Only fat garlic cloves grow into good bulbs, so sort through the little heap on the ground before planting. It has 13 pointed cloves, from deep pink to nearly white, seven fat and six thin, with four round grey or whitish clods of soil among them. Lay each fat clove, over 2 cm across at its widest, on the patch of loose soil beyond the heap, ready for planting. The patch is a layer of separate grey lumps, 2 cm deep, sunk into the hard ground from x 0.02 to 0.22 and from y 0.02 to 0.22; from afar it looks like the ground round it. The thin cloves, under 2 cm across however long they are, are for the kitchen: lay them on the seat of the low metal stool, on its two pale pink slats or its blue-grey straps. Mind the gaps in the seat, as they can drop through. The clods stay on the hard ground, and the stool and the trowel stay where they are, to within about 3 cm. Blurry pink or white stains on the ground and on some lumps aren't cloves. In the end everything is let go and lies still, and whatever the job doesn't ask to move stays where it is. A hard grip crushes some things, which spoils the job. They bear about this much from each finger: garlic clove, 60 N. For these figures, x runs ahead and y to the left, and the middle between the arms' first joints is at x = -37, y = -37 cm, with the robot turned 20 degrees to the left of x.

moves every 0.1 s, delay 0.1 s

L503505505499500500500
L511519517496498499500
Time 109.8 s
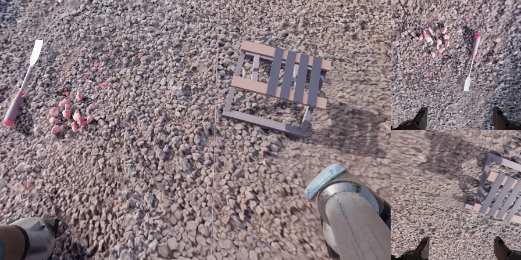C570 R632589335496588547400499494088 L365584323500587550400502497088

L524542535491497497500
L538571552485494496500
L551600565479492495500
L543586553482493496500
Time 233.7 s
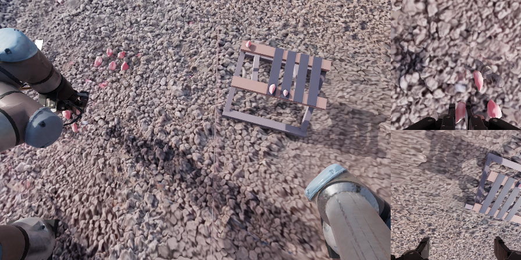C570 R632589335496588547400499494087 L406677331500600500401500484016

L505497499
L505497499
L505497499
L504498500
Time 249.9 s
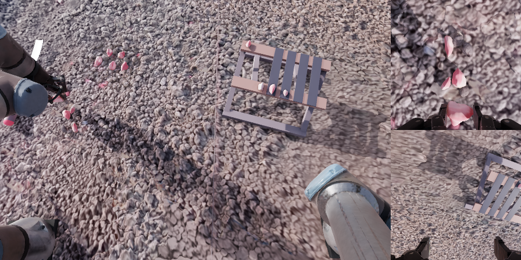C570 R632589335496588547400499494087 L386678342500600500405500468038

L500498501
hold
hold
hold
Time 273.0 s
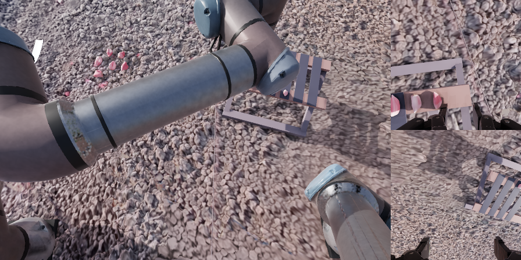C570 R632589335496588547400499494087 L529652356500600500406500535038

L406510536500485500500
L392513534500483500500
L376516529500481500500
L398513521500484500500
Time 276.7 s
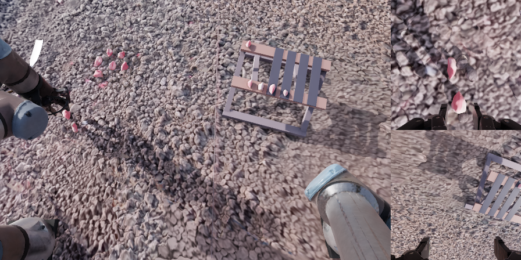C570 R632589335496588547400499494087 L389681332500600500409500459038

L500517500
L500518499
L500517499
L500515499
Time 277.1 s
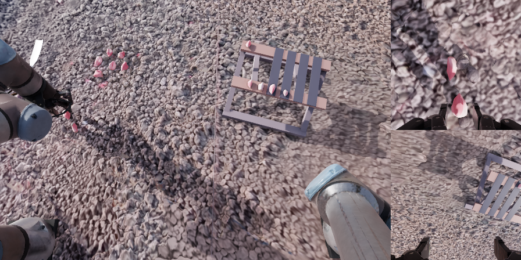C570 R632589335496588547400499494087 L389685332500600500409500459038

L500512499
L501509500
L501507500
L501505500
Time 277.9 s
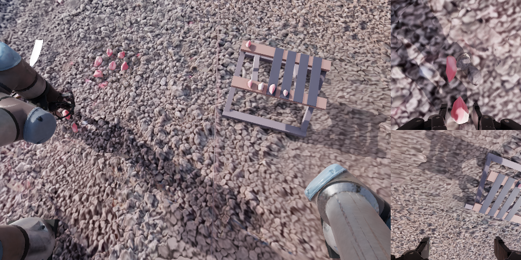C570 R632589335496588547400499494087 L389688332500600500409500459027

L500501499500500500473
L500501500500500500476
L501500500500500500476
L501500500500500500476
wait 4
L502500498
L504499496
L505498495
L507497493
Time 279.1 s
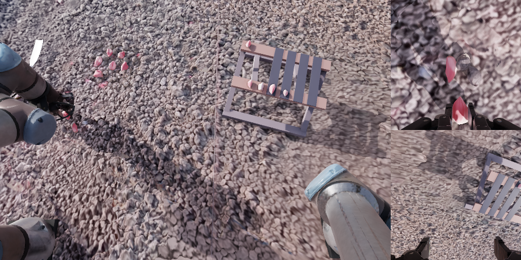C570 R632589335496588547400499494087 L389688332500600500409500459024

L506495493
L506492495
L504488496
L503484498
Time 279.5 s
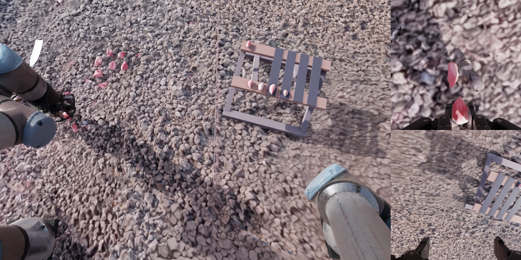C570 R632589335496588547400499494087 L391687330500600500409500459024

L502481499
L502478500
L501477501
L501476501
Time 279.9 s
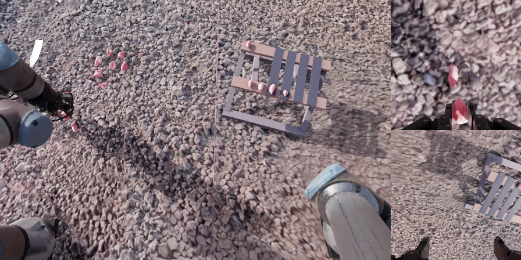C570 R632589335496588547400499494087 L391683330500600500409499459024

L501482501
L501487501
L501492501
L501495501
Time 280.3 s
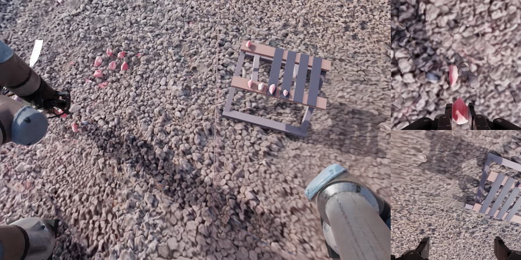C570 R632589335496588547400499494087 L391679330500600500409500459024

L501496501
L501497501
hold
hold
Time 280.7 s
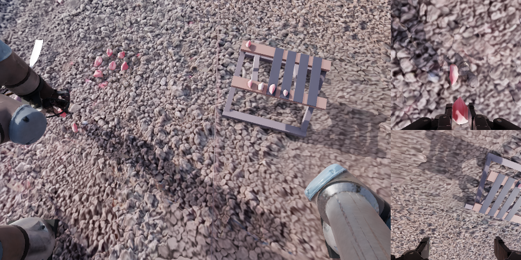C570 R632589335496588547400499494087 L391678330500600500409500459024

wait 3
L503501505500503500490
L513500519500510500490
L528499540500520500490
L545500562500531500490
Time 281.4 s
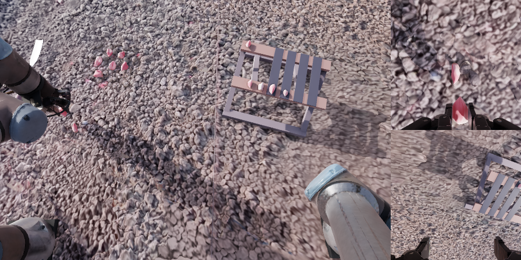C570 R632589335496588547400499494087 L394678335500600500406500466024

L560503580500540500490
L572508591500547500490
L578513594500550500490
L578518589500549500490
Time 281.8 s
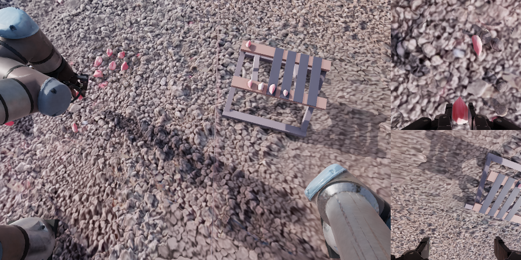C570 R632589335496588547400499494087 L407679353500600500400500497024

L570520577500544501490
L555519558499534501490
L536514538499522501490
L521510522499513500490
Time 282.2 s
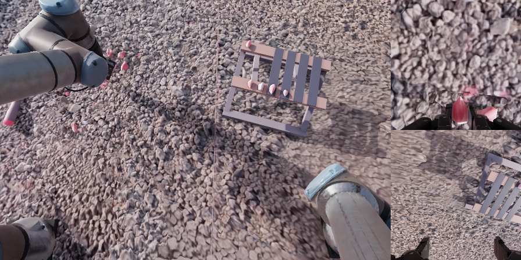C570 R632589335496588547400499494087 L423683370500600500405500531024

L511506511500507500490
L505503505500503500490
L502502502
hold
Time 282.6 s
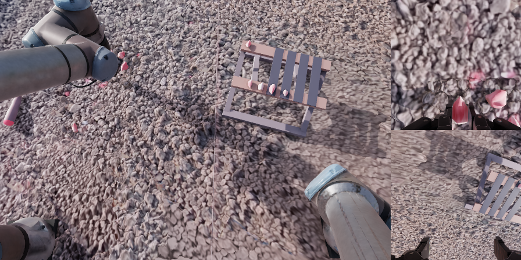C570 R632589335496588547400499494087 L426684373500600500407500536024

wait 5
L500505500
L500510499
L500515499
L499518499
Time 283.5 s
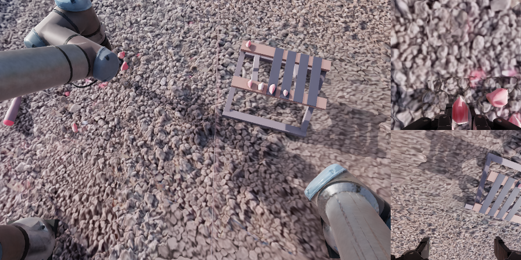C570 R632589335496588547400499494087 L426685373500600500407500536024

L499515499
L499513499
L499510499
L500508499
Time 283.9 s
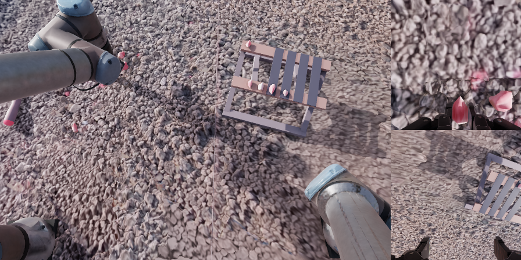C570 R632589335496588547400499494087 L426689373500600500407500536024

L500506499
L500504499500500500514
L500503499500500500511
L500500499500500500511
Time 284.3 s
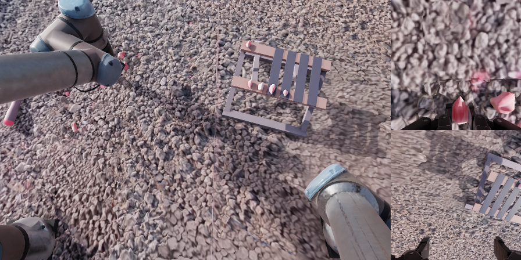C570 R632589335496588547400499494087 L426690373500600500407500536024

L499499499500500500511
L499493500500500500511
L499488500
L500484500
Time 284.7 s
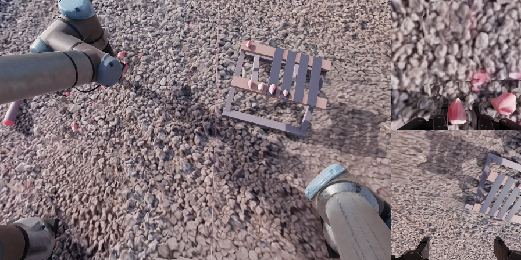C570 R632589335496588547400499494087 L426690373500600500407500536035

L500480501
L500478501
L500478501
L500480501500500500516
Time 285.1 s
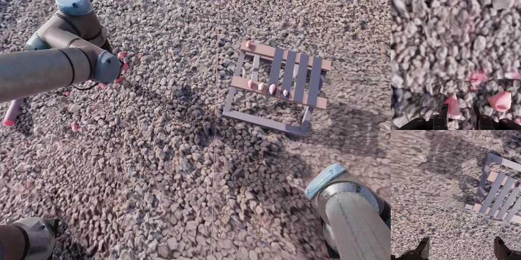C570 R632589335496588547400499494087 L426686373500600500407500536035

L500484501500500500516
L500488501500500500516
L500492501500500500516
L500494501500500500506
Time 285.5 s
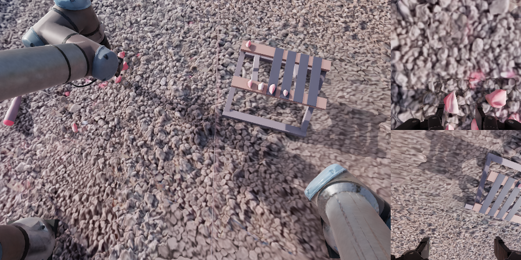C570 R632589335496588547400499494087 L426683373500600500407500536051

L501495501
L501496501
L501497501
L500498501
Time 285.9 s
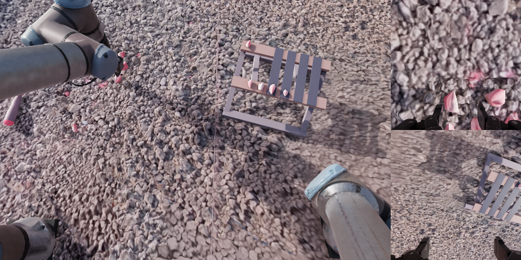C570 R632589335496588547400499494087 L426682373500600500407500536051

hold
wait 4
L498499496500502500500
L493496485500507500500
L484492468500514500500
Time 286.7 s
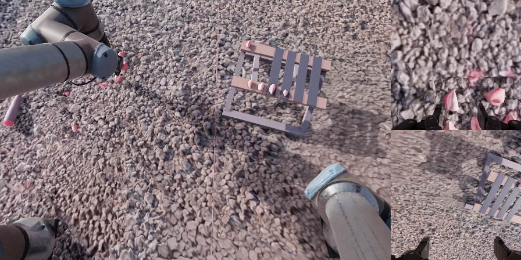C570 R632589335496588547400499494087 L425681372500600500407500538051

L474489448500522500500
L465487429500530500500
L456488414500537500500
L450491403500541500500
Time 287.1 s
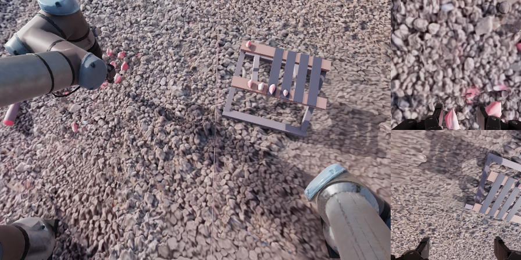C570 R632589335496588547400499494087 L419678360500600500416500554051

L446496397500543500500
L446502398500543500500
L448507404500540500500
L455509418500534500500
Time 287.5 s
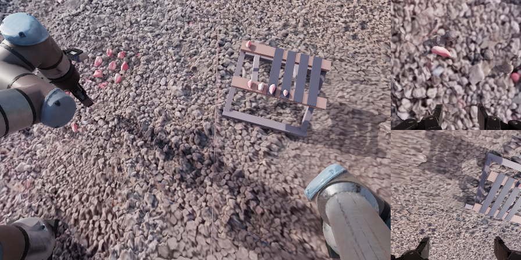C570 R632589335496588547400499494087 L405677333500600500443500583051

L466509438500526500500
L477507459500517500500
L487505476500510500500
L493504487500505500500
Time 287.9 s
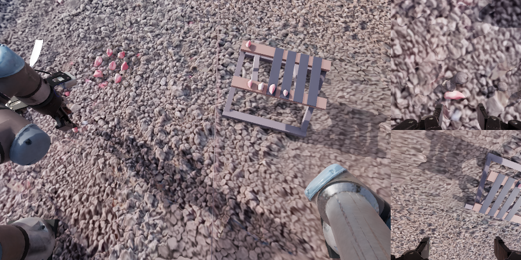C570 R632589335496588547400499494087 L399679321500600500458500591051

L497502493
L499502496
L499501498
hold
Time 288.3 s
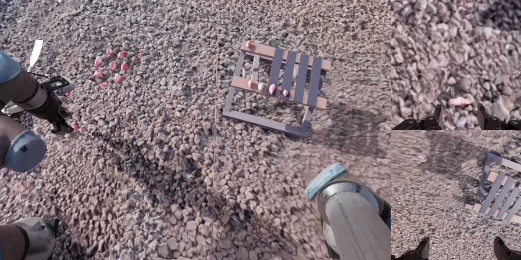C570 R632589335496588547400499494087 L398679320500600500460500592051

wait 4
L500503500
L500506500
L500509500
L500511500
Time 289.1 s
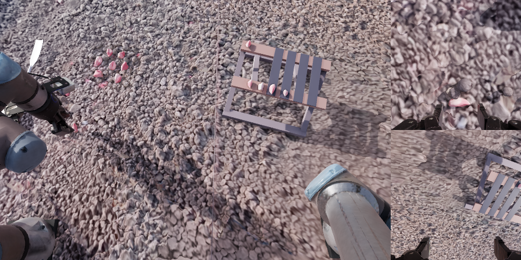C570 R632589335496588547400499494087 L398680320500600500460500592051

L500513500
L500515500
L500517500
L500518500
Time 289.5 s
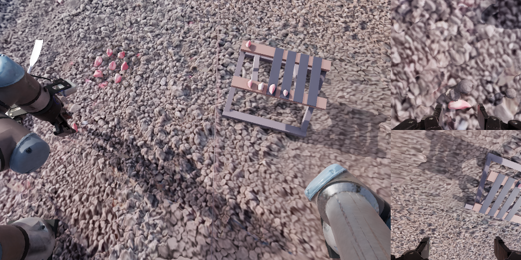C570 R632589335496588547400499494087 L398683320500600500460500592051

L500517500
L500515500
L500512500
L500509499
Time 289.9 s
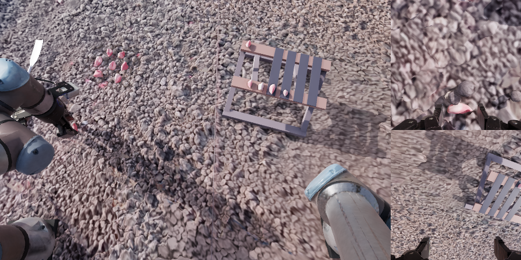C570 R632589335496588547400499494087 L398687320500600500460500592051

L500507499
L500505499
L500503500499500500460
L500502500499500500460
